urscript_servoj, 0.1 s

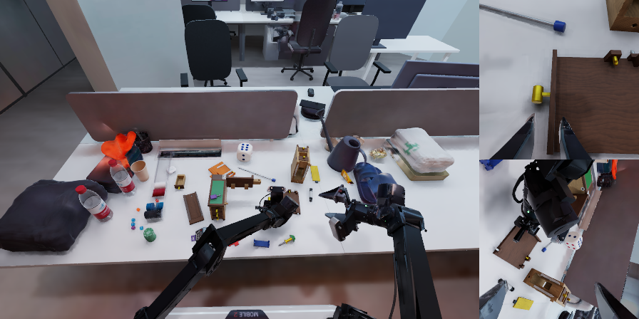R joints -21 71 71 -60 -52 -145, 306 -273 264, 56 63 -54, 36 41 84, 81. L joints -54 147 124 -25 -37 -33, 450 -144 44, 77 -8 -63, -11 -99 0, 25. Camera -57 29 865, 69 -2 -72, -2 -100 1
servoj([-0.3669, 1.2346, 1.2458, -1.0502, -0.9068, -2.5303]) # right
rq_move(23) # right
servoj([-0.9347, 2.5579, 2.1585, -0.4415, -0.6396, -0.5769]) # left
rq_move(183) # left

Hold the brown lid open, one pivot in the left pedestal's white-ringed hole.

rq_move(20) # right
servoj([-0.9255, 2.5898, 2.1787, -0.4257, -0.6183, -0.5593]) # left
rq_move(186) # left
